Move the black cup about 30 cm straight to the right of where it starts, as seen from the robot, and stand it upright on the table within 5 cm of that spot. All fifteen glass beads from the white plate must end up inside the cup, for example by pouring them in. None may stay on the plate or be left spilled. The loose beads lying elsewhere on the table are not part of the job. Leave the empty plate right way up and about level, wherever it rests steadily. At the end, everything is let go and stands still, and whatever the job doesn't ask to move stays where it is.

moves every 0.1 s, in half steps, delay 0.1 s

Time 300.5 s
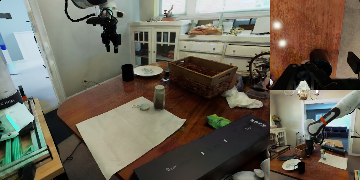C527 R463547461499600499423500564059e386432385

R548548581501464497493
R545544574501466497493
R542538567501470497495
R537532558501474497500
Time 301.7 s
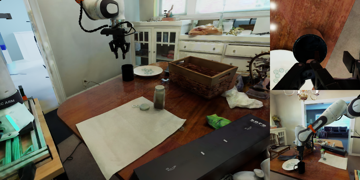C527 R472560480499600500408499540048e401441400

R517506518500490496500
R516502515500492496500
R514500511500494496500
R512496512
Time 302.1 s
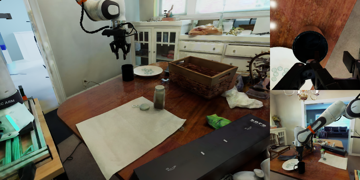C527 R473561481499600499408499538048e402443401

R511496510
R511496510
R510498508
R510498508
R510498508
R510498508
R510498508
R510498508
R507498506
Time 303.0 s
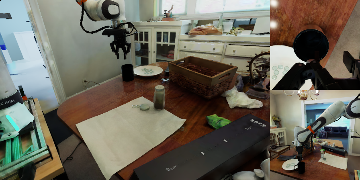C527 R473561482500600499407500537048e402443401

R504500505
hold
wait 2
R500520500500500500493
R499542498500500500493
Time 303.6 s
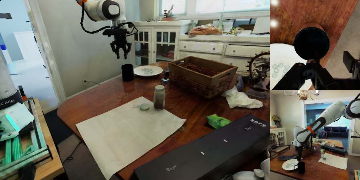C527 R474561482501600500407501536047e403443402

R498566495500500500491
R494584492
R493582490498500501494
R494574487
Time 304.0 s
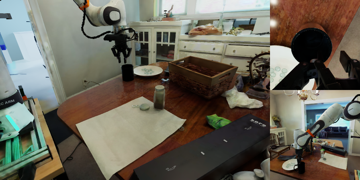C527 R474569483500600500407501536037e405446404

R498556490500502500495
R498542490
R499524489500502500466
R499510487499502498468
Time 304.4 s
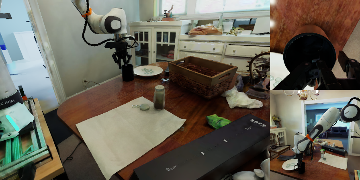C527 R473579483500600500406500535030e408449406

R500500487499502498472
R500498487499502498482
R497498488500504500490
R497498488500504500491
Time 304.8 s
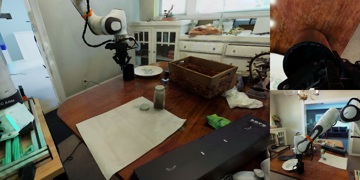C527 R474580483500600500406500535009e409450407

R497498488500504500491
R497498488500504500491
R497498488
R497498488
R497498488
R497498488
R497482488
R498466490
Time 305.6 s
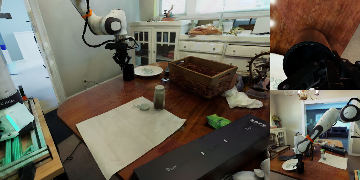C527 R474580482500600500406500535009e409450407

R500442487
R504418485
R507414477
R510418469
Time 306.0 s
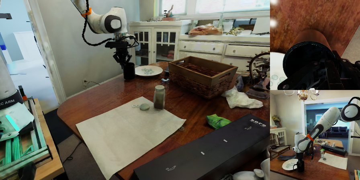C527 R475576481501600500407501536009e408448405

R504440474
R498460481
R491474489
R487480495500496504491
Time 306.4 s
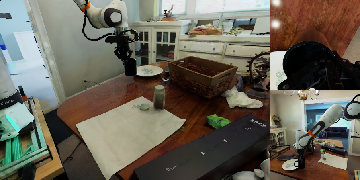C527 R478569478502600500407502538009e406445402

R490482498
R493482499
R494482501
R494482501
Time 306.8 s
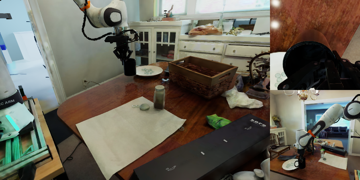C527 R477569478502600500407502537009e405445402

R494482501
R494484501
R494486501
R494488501
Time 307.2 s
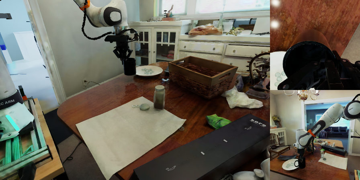C527 R477568478501600500407501537009e405444402

R496490502
R496494502
R499496503
hold
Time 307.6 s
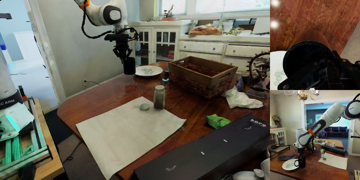C527 R476567477501600500407501536009e405444401

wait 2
R516502482
R534502458
R550502437
R561502422
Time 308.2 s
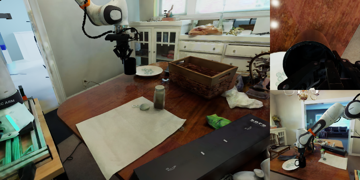C527 R478567475500600500407500536009e405444400

R565500415
R547500439
R546500442
R546500442
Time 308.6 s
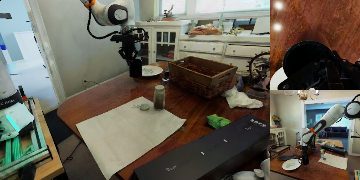C527 R487567464500600500407500536009e407444397

R552500432
R544500442
R549500438
R550500437
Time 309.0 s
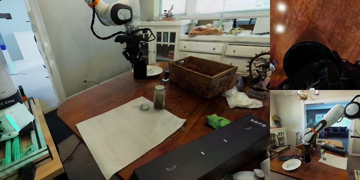C527 R494567455500600500407500536009e409444394

R559500431
R549500444
R556500444
R559500442
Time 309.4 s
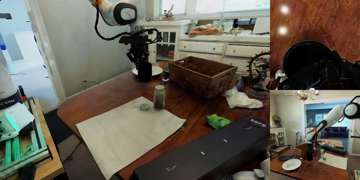C527 R500567445500600500407500536009e410444392

R568502436
R558504449
R562508448
R565514446
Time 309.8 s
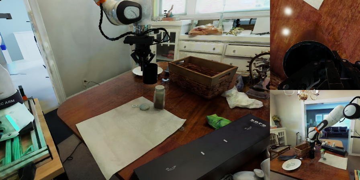C527 R506566435501600500407501536009e412444389

R572518441
R563518451
R556534463
R546546477
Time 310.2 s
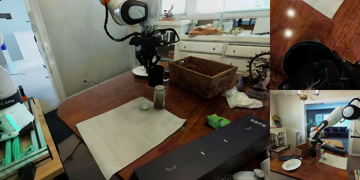C527 R513567426501600500407500536009e415445387

R539554484
R539554489
R542548490
R540542495
